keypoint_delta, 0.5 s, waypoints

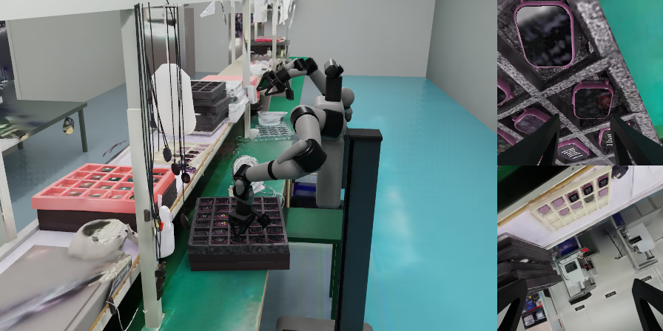R 63 406 2052, -78 62 10, -41 -39 -82, 89. L -33 835 1567, -15 99 9, -49 1 -87, 44. Camera 968, 0 34 94, 100 0 0

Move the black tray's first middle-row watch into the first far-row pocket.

L495510497500499503495499495
